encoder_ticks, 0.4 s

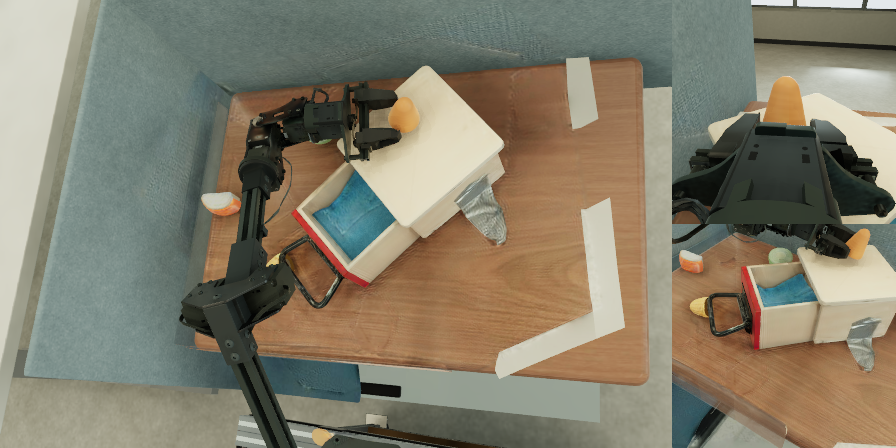R joints 18 54 -28 -84 98 115, 453 -16 124, 19 -98 -10, -98 -19 2, 35. Camera 162 -243 784, 22 38 -90, 14 -92 -35
2251,2664,1725,1097,3162,3355,35

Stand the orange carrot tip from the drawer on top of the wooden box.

2248,2681,1719,1093,3160,3367,47
